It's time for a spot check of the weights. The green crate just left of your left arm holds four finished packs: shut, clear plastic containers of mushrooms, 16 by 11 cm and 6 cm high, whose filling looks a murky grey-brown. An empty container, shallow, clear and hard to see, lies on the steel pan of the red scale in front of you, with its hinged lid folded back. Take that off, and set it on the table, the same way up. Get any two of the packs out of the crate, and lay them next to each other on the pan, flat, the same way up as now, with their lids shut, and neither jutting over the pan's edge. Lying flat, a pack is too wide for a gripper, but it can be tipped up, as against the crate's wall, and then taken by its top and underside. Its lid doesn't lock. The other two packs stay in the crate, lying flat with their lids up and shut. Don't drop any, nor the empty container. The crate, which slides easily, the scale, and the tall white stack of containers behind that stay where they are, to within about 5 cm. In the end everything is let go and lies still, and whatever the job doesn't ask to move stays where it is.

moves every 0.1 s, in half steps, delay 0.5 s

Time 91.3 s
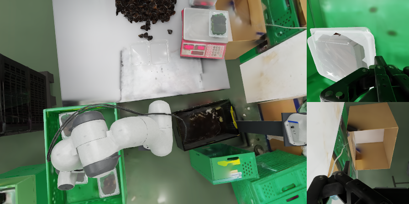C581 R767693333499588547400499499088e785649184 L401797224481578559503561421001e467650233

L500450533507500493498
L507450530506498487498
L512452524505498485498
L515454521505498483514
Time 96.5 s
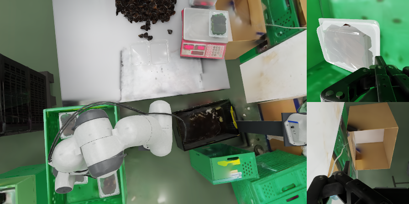C581 R767693333499588547400499499088e785649184 L399790222477579557504559419000e471646235

L484512520493502503500
L486510522495500503500
L486510530
L488510534
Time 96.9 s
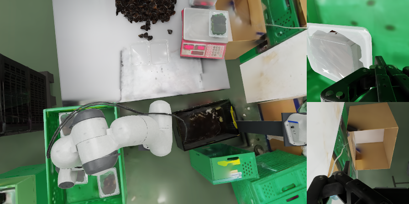C581 R767693333499588547400499499088e785649184 L399798223478581555505557418000e467650235

L491510541
L493502539
L495492538
L497484538504504501500
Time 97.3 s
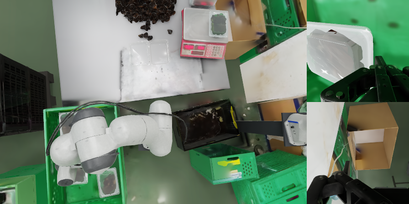C581 R767693333499588547400499499088e785649184 L397799224477581553505556417000e466651236

L500474536506504501500
L499460538508504499500
L499448540511504498500
L502434543515504495500
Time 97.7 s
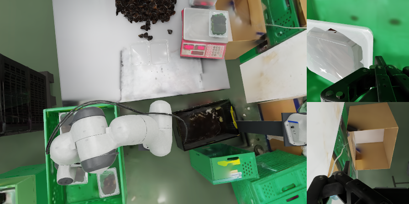C581 R767693333499588547400499499088e785649184 L396799224476582552505554416000e466651237

L504426545518504493500
L505422552520504489500
L507424554523504488500
L508432556523506488500
L509440554521506487500
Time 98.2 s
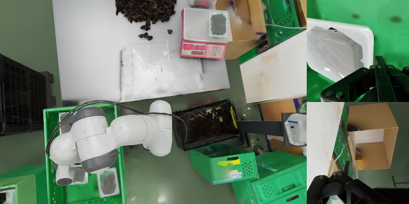C581 R767693333499588547400499499088e785649184 L396797224476582552504555416000e467650237

L512460547516506489500
L513474541512506490500
L514486537509504494500
L514490535507504493500
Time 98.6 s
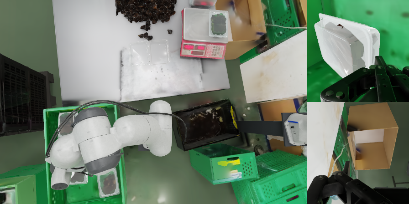C581 R767693333499588547400499499088e785649184 L395789226479579557506560420000e470647236

L514492535507504493500
L514492535507504493500
L514492533507504495500
L512494533507504495500
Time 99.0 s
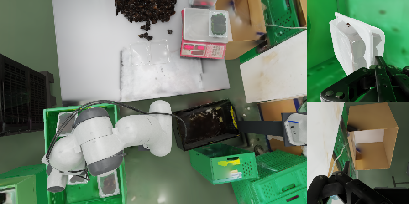C581 R767693333499588547400499499088e785649184 L395784228481577561507563423000e472645236

L513494531507504495500
L513496531507506495500
L513496531505506497500
L513496531505504497500
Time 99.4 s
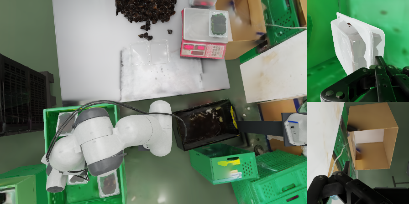C581 R767693333499588547400499499088e785649184 L395783228482577562508563423000e472645236

L513496531505504497500
L513498529505504497500
L513498529505504497500
L513498529505504497500
L513498529505504497500
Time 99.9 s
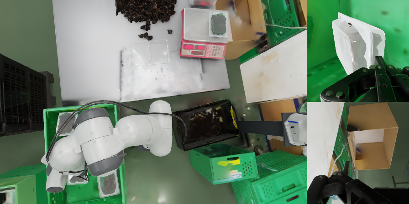C581 R767693333499588547400499499088e785649184 L395783228482576562507564423000e472645236

L513498529505504497500
L513500529505504497500
L513500529505504497500
L511500528505502497500
L511500528505502497500
L511500528505502497500
L511490530505502497500
L510480534505502495500
L509466538507502495514
L509456542509504494511
L504458547511504494530
L502460559518506493522
L499474565519506493530
L497486564519506495522
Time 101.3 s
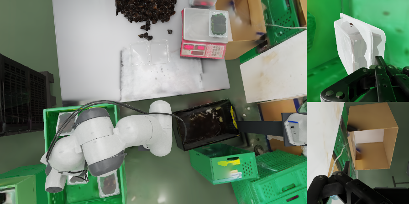C581 R767693333499588547400499499088e785649184 L395781229483576563508564424001e473644236

L494494554517504497513
L491494537514502499505
L486492522514498501500
L485490518514496502500
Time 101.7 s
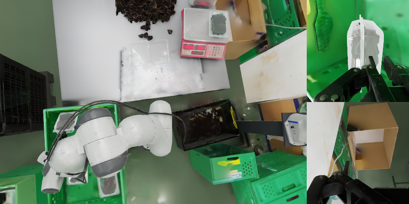C581 R767693333499588547400499499088e785649184 L395775234486572567508569428025e475642236

L482490511511494504500
L479490506509494504500
L480496498506494503500
L481500491501494504500
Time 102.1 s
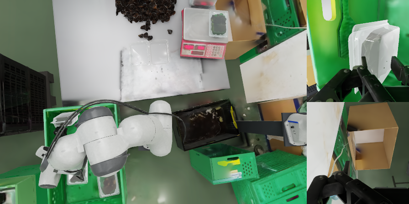C581 R767693333499588547400499499088e785649184 L395771245491566575506575435044e475642236

L481500491499494504515
L481498494499494504515
L480498500497494504528
L479498502497494504518
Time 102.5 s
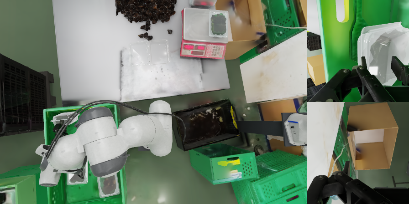C581 R767693333499588547400499499088e785649184 L395769249491561579506579440044e475642236

L479502504493492503528
L479506506489492502522
L480508500489492502513
L481506494489492504500
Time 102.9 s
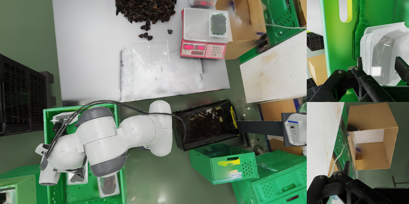C581 R767693333499588547400499499088e785649184 L395768251491560580506580440057e475642236

L482506487491492504500
L485506481491490504500
L485506481493490505500
L485506481493490503500
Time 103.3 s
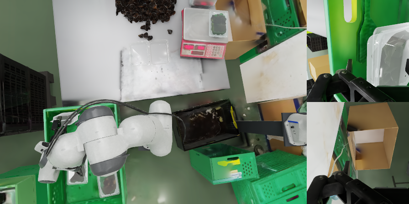C581 R767693333499588547400499499088e785649184 L395768254492560580506580440085e475642237

L488504486495492503500
L494500491496496501500
L497498495
hold
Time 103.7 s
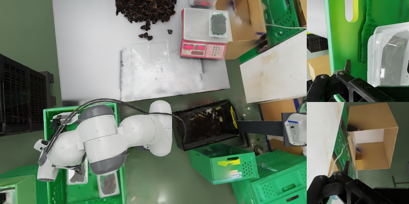C581 R767693333499588547400499499088e785649184 L394768255492561579506579439087e475642238

hold
hold
hold
hold
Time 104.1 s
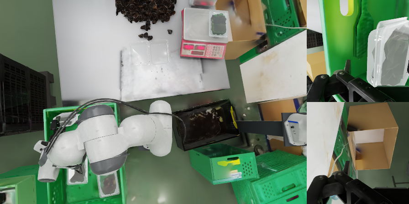C581 R767693333499588547400499499088e785649184 L392769253488563577507578437087e476641238

L503506496494502499500
L503510494486502498500
L506516491474502495500
L508518489465504494500
L510518492461506491500
L511516494459506491500
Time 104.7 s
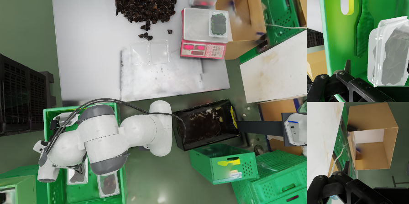C581 R767693333499588547400499499088e785649184 L392768253488563577507577437087e476641238

L511518494459506491500
L511518494459504493500
L512516492465504494500
L510514492471504493500
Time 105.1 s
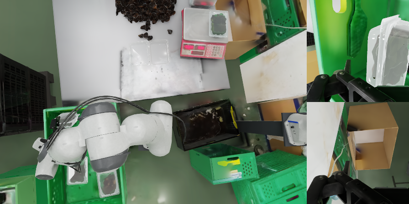C581 R767693333499588547400499499088e785649184 L391771252489572569509569429087e477640240

L511512482481504494489
L513512474489504496489
L512512468492504497480
L512514468495504495490
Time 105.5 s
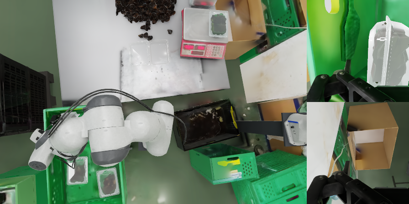C581 R767693333499588547400499499088e785649184 L391773253492585553510553416087e480638245

L509512473496504497460
L507510481496504497460
L506510487498506498460
L506510487498506498460
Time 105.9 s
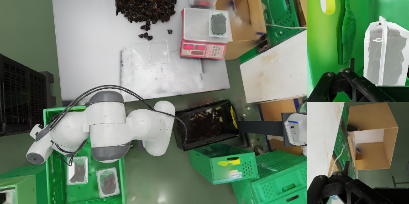C581 R767693333499588547400499499088e785649184 L392775252493589545510546412076e481637248

L506510487498506498460
L506510487498506498460
L506510487498506498490
L506510487498506498490
